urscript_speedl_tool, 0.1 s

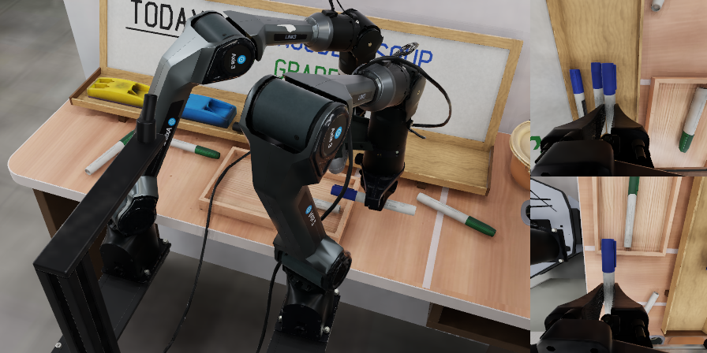R 177 669 668, -1 100 0, 32 0 95, 16. L 160 696 876, 4 99 10, -33 11 -94, 15. Camera 765, 0 68 73, 100 0 0

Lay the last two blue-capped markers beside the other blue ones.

speedl(in_tool([0.000, 0.000, 0.000, 0.00, 0.00, 0.00]), a=5) # right
rq_move(255) # right
speedl(in_tool([-0.002, 0.003, 0.040, 0.00, 0.00, 0.00]), a=5) # left
rq_move(255) # left
